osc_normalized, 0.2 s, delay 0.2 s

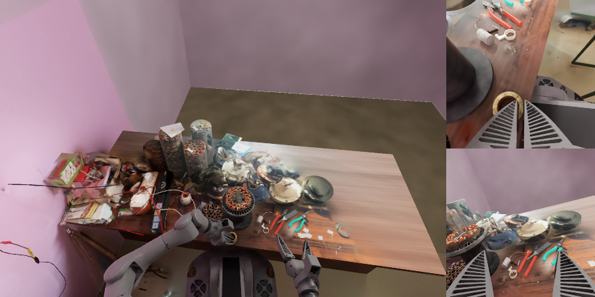R 367 -263 200, 94 0 -35, -10 -96 -26, 119. L 435 -10 22, 8 -49 -87, -99 -16 0, 8. Camera -44 8 1221, 68 2 -73, 0 -100 -2

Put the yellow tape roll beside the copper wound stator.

[0.000, 0.000, 0.000, 0.000, 0.000, 0.000, -0.98, 0.003, -0.001, 0.001, 0.000, 0.000, 0.000, 0.51]
